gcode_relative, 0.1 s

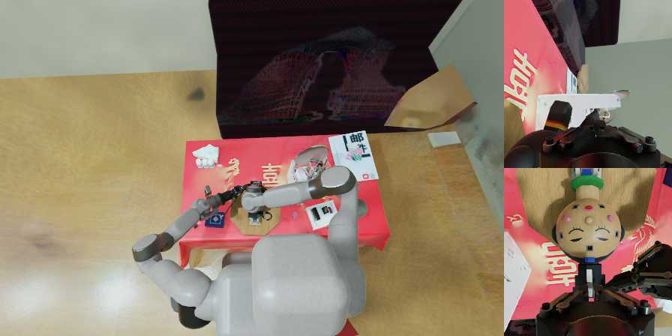R 495 18 222, 52 -6 -85, 10 100 -1, 6. L 520 39 208, 45 -88 -12, 0 -13 99, 0. Camera 37 33 1491, 41 0 -91, -3 -100 -2

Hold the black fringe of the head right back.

T1 G91 G1 X-0.7 Y0.4 Z-2.8 A0.0 B0.0 C0.0 S0.0
T2 G91 G1 X-0.1 Y0.4 Z0.0
